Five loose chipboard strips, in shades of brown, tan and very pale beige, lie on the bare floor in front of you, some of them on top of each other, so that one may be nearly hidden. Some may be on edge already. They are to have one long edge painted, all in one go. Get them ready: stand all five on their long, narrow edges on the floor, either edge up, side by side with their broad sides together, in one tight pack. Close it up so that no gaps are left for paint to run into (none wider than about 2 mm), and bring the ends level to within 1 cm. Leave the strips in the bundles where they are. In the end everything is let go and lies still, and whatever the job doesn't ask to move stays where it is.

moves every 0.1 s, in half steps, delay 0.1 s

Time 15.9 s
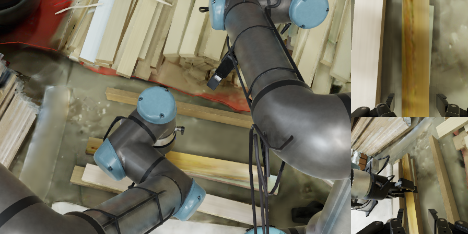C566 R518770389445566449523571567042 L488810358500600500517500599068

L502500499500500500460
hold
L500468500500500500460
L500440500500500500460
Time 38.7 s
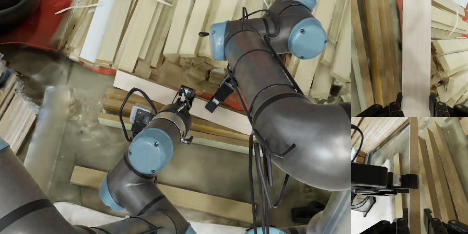C566 R517780379444565450524571566017 L505782383525571566525430566043

R497502495500500500483
R499500498500500500483 L498498499502500501518
R499500498500500500483 L499496498502500501518
L496488491502500501518
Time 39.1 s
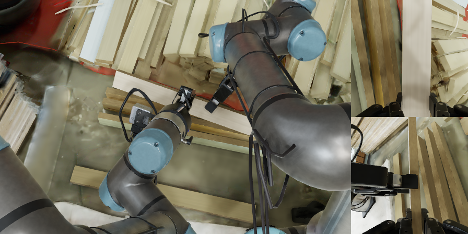C566 R517781379444566450524571566017 L505782383525571566526430566043

L493482486500500500518
L477466453496500501515
L463452422489498503500
R491504487514498493490 L437486388466492512507
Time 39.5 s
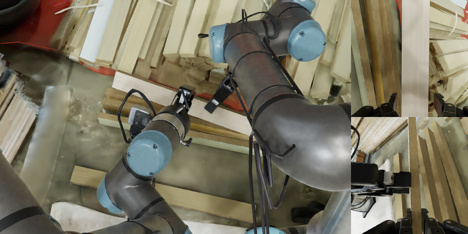C566 R517781378444566450524571566017 L503779380525572565526430567061

R481506478530496487490 L414524365445488519507
R470512463553492479490 L395566350427484524507
R459516452571488473490 L383594341414482527507
R453518444586486471490 L380606338410480528500
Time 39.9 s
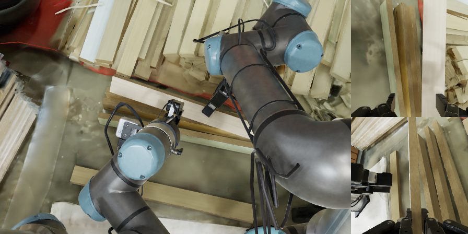C566 R515782375449575459527560576017 L493783364516586548527450582068

R450518439595484471490 L380610338406480527500
R450536439596484474490 L393596356417482524500
R449552441593486475490 L409582376427484518500
R462586457573490482490 L436556413449490511500
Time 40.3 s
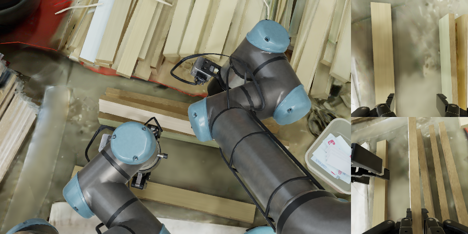C566 R508785367462592488525523594017 L480796346503599514524486596068

R472614472553494489490 L461534444467492508500
R483618485530496496490 L479518470482496504500
R492614492517498498490 L490508485491498502500
R497592495509498498490 L496502493
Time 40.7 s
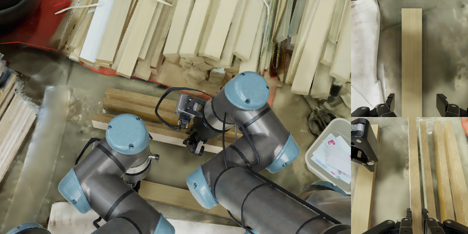C566 R505798364466594506523502597017 L475800339500600501521499598068

R501574496
R501548498
R502530501
R502518501500500500514
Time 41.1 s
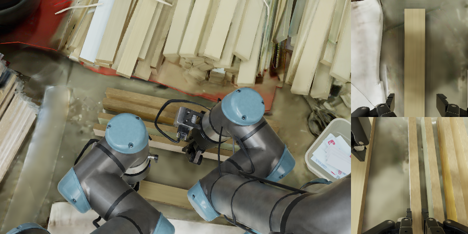C566 R505806364467594508523500597017 L475800339500600500521500598068

R502512501500500500510
R502506501500500500510
R500502500500500500510
R502474501
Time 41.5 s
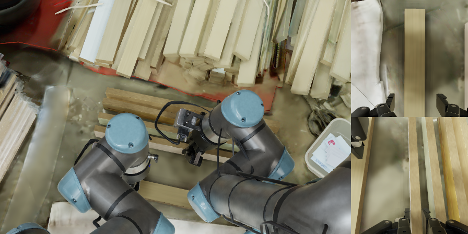C566 R505807364467594508523500597025 L475800339500600500521500598068

R502450501
R506408510491502502500
R509376521484504504500
R523368545462506511515
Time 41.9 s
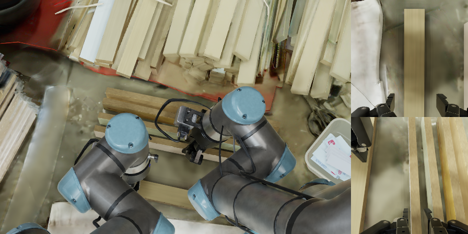C566 R505801364466594507523501597027 L475800339500600500521500598068

R535366569442510516515
R547376587424512521515
R554384601415514525515
R556392608410516528500
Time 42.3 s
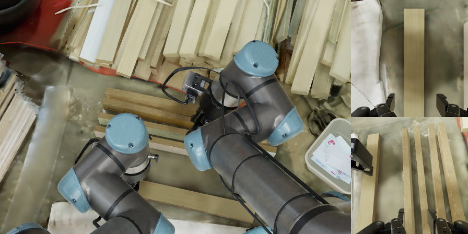C566 R509786372461591485526527593042 L475800339500600500521500598068

R557398612409516530500
R552412601420514528500
R545426586431512525500
R533448563454510519500
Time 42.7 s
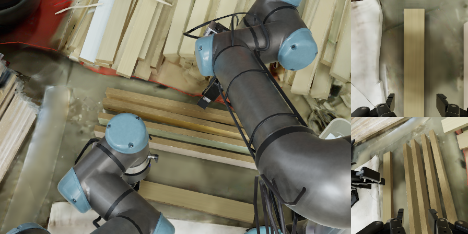C566 R514775383451577460526557578042 L475800339500600500521500598068

R520468541470506511500
R512482524484504506500
R507492512493502504500
R504496507
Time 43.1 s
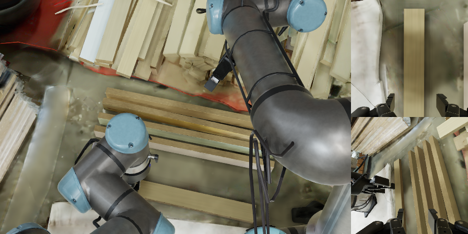C566 R517770389446567450524570567042 L475800339500600500521500598068

R503498503
hold
hold
hold
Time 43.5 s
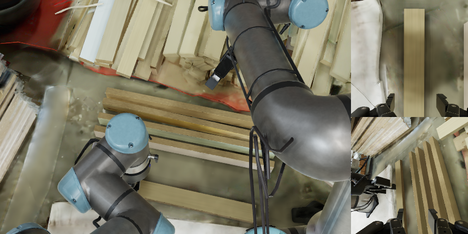C566 R518770389445566449524571566042 L475800339500600500521500598068

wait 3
L515524498
L531548494
L535566495
L533578494
L524574496
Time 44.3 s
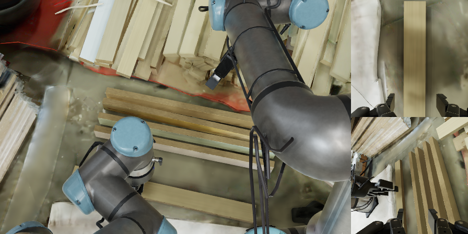C566 R518770389445566450524571567042 L478806338500600500521500598068

L515566498
L509548498
L504530499
L502514501500500500460
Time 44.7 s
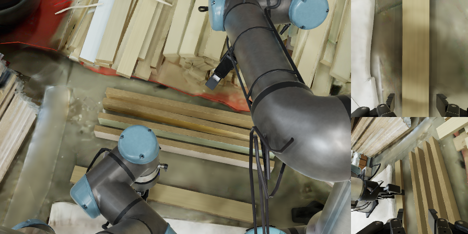C566 R518770389445566449524571567042 L479813338500600500521500598068

L502502501500500500460
L502498501500500500460
hold
L502466501500500500460
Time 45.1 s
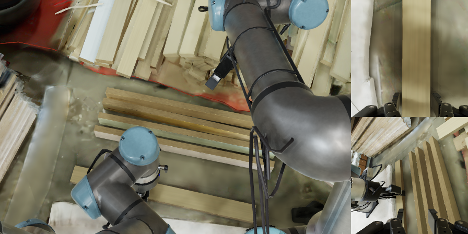C566 R518770389445566449524571567042 L479814338499600500521501598043

L503436503501500498460
L511392521509502496460
L516360541518504494460
L532362589540508490490
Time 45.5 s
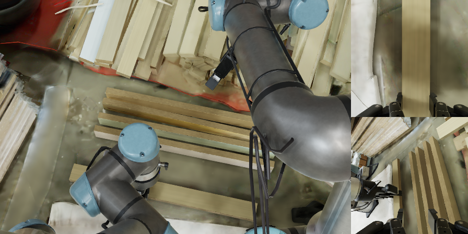C566 R518770389445566449524571567042 L480806339500600501521499598043

L546374630560510485490
L561396667577514481490
L571414693589514476490
L575424702592516475490
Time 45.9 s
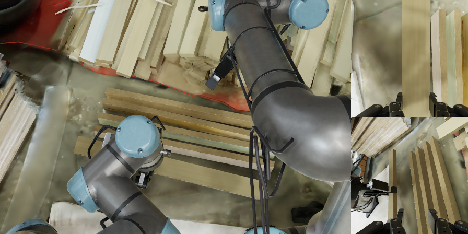C566 R518770389445566449524571567042 L486791355507596526525473593043

L572434703592516473490
L561444675579514475490
L549452650568510479490
L531468601547506486490
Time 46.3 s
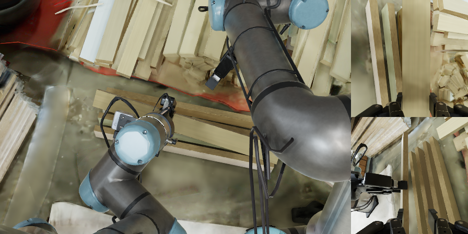C566 R518770389445566449524571567042 L495784378520580557526440576043

L519480563530504489490
L509488536518502494490
L506492518509502496490
L502494509
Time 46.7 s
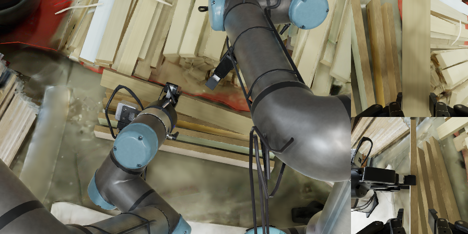C566 R518770389445566449524571567042 L497782385524572565525431568043

L500496506
L499498504
hold
hold
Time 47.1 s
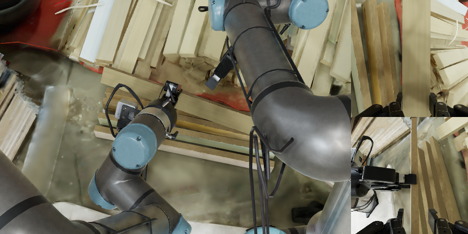C566 R518770389445566449524571567042 L497782386524571567524429566043

hold
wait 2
R490516489496492491500
R481530478494482482500
R474544466492478477500
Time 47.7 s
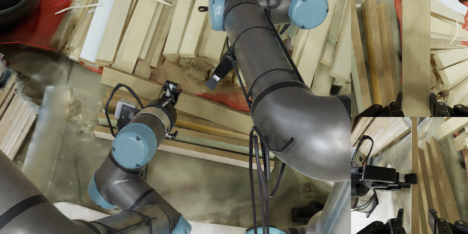C566 R517771389447567448524571567042 L497782386524571566525429566043

R468554458492476477500
R468554456492482481500
R470552457495488488500
R478540465498492493460
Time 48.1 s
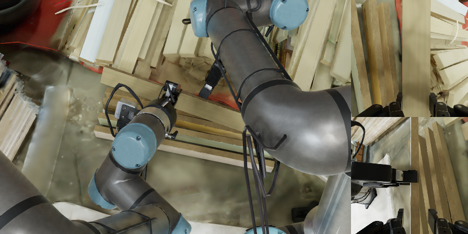C566 R513777384457569442524571567042 L497782386524571566524429566043

R484530475499496496460
R490518483499498498460
R494510490
R498504493500500500473
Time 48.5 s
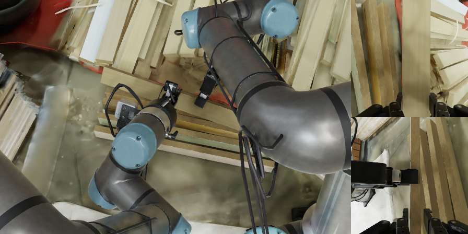C566 R512780381459570441524571567017 L497782386524571566524429566043

R497502495500500500484
R499502496500500500484 L501498498500500500518
R499502496500500500483 L501496498500500500518
L498488491500500500518
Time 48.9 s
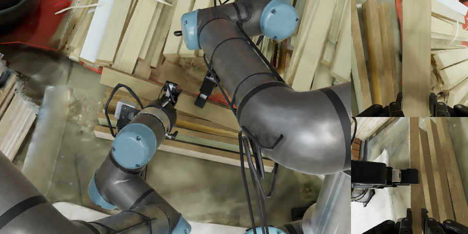C566 R512780381459570441524570567017 L497782386524571566525429566043

L496482484500500500518
L479458455496506501515
L462442426491512504500
R495504480514498493490 L440448407479532509527
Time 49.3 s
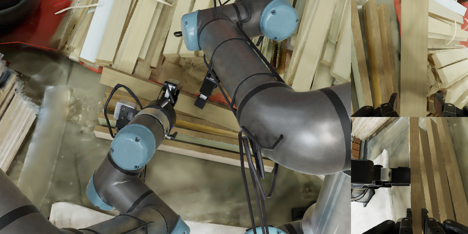C566 R512781381459570441524571567017 L496778383525571566525430566061

R490506460530494489490 L420464396465552514527
R482512433553492481490 L406482394458566520527
R478514411571488475490 L398494392452578525527
R474518396586488473490 L396498394451582528513
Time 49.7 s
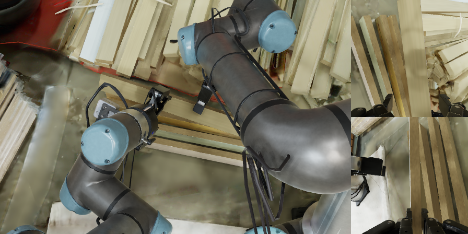C566 R510781375465580450526559576017 L486774372532581549545442568088

R474518388595486471490 L395500396451582530500
R473538390596486474490 L406500409457574530500
R474556394593488477490 L418500420464564528500
R482590421573490484490 L443500443475544518500
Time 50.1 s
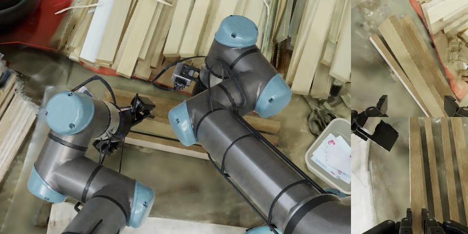C566 R507785361479596483525522594017 L474775360531593521572462558088

R487618447550494491490 L462498463484528512500
R493622471530498497490 L479498478492516506500
R496616484516498500490 L490500489495508503500
R500594492508500500490 L495500495
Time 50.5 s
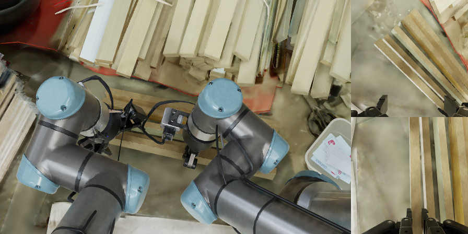C566 R505798355483599503524502597017 L470775356529595512580470551088

R501574496
R501548498
R500530500
R500518500500500500514
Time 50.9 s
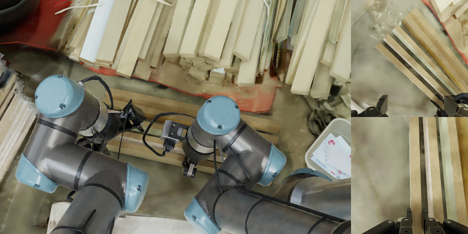C566 R505806355483598504524500597017 L470775356529595511581470550088

R500512500500500500510
R500506500500500500510
R500500500500500500510
R502472501
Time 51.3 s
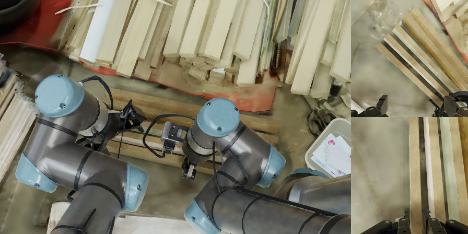C566 R505807355483598504524500597027 L470775356529595510581470551088

R502446501
R506406516496500501500
R513376530491500504500
R532370573479498511516 L516516494500512506500
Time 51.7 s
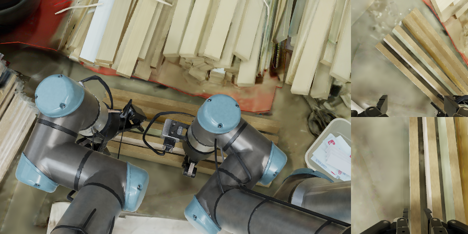C566 R505800355483598503524501597026 L470775356529595511581470551088

R550372608466498518516 L532532490501524511500
R564384641456500524516 L561558481503544521500
R574396665451500528515 L583580474504560530500
R580404676448502532500 L605600470509576537500
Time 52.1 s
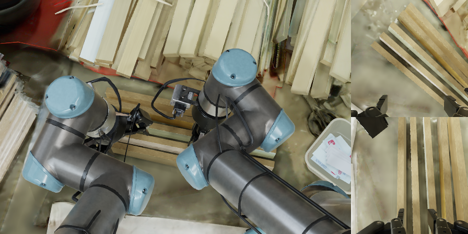C566 R510785368477597489522516596042 L474779354524597508588474541088

R584408684446504533500 L618612467512588542500
R586412684446504531500 L618612467514590541500
R586414684446506531500 L614608468517588538500
R575424661452506526500 L596592472517574531500
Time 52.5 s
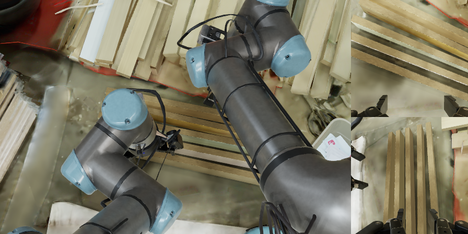C566 R520774390465588468520540589042 L488792351510599507599489506088

R565436637459506522500 L581576476516562525500
R547456595471504515500 L554552483512542516500
R532472560483502510500 L534532490508526510500
R518486534490502506500 L516518494503514505500
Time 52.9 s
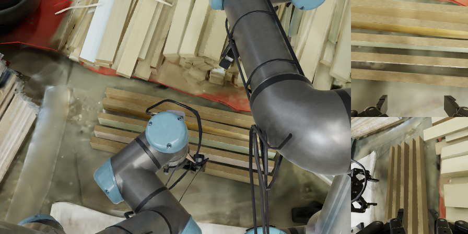C566 R527767405457579456517555581042 L497800348503599512598499482088

R510492517495502503500 L507508498501506502500
R506496510 L502504499
R503498505
hold
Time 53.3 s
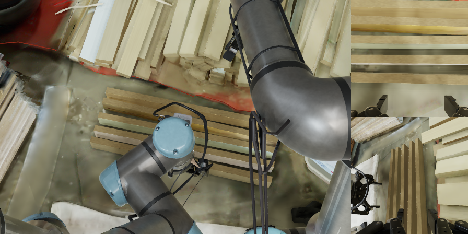C566 R528766407456577454517557580042 L498801348503599512598500480088

hold
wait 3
L499526502
L500554506
L500570506
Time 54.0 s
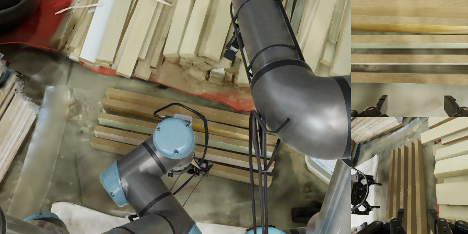C566 R528766407455577454517557580042 L498803348502599512598500480088

L500580506
L501574504
L499566502
L499546502
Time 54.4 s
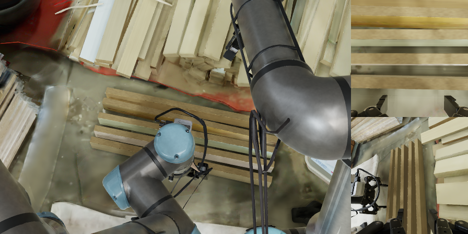C566 R528766407455577454517557580042 L499812349502599512598500480088

L500530500
L501516511
L503508519
L506504533
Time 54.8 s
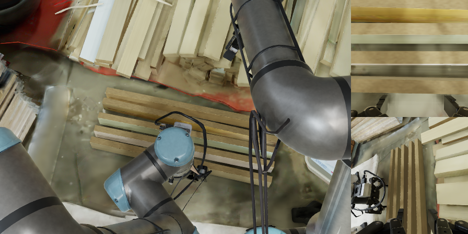C566 R528766407456577454517557580042 L498816349502599512598500480088

L511500544
L513500551
L514498556
L514498557
